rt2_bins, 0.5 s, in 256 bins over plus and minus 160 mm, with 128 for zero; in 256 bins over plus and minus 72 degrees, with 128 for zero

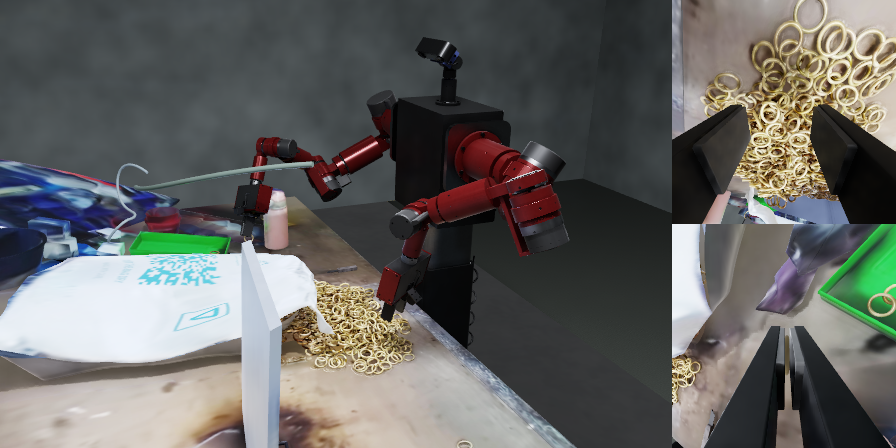R 543 -243 112, 32 36 -88, 27 -92 -28, 3. L 321 363 98, 14 -22 -97, 82 58 -1, 45. Camera 942 1678 847, -32 -88 -34, -94 34 0

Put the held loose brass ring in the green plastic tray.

0 170 60 116 109 122 122 255 114 177 81 149 142 136 112
